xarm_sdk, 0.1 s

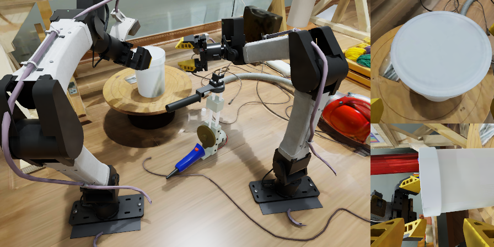R 368 12 281, 12 99 -10, -4 -10 -99, 52. L 324 163 301, 64 -44 -63, -58 -82 -1, 93. Camera -339 86 615, 74 -10 -67, -13 -99 0
right.set_servo_cartesian([368.1, 11.9, 281.5, -95.9, 1.7, -7.1])
right.set_gripper_position(469)
left.set_servo_cartesian([324.3, 163.3, 300.7, -178.8, -50.9, -36.2])
left.set_gripper_position(842)

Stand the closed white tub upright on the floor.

right.set_servo_cartesian([368.1, 11.9, 281.5, -95.8, 1.6, -7.0])
right.set_gripper_position(471)
left.set_servo_cartesian([327.1, 156.5, 264.8, -180.1, -56.7, -35.2])
left.set_gripper_position(850)
